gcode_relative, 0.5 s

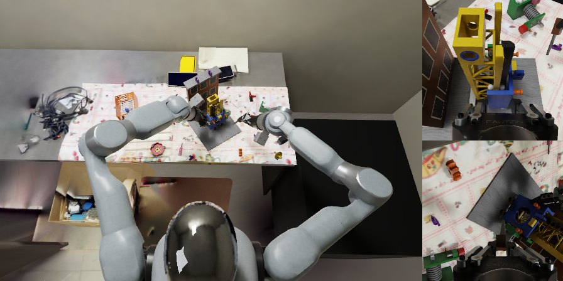R 605 -171 149, 51 36 -78, 25 81 53, 17. L 637 -20 85, 27 -43 -86, -85 -52 0, 38. Camera -1 -19 1221, 43 -1 -90, -2 -100 0

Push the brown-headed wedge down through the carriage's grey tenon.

T1 G91 G1 X27.6 Y17.5 Z8.7 A-12.2 B-7.6 C16.5 S0.0
T2 G91 G1 X0.0 Y0.0 Z0.0 A0.0 B0.0 C0.0 S0.0
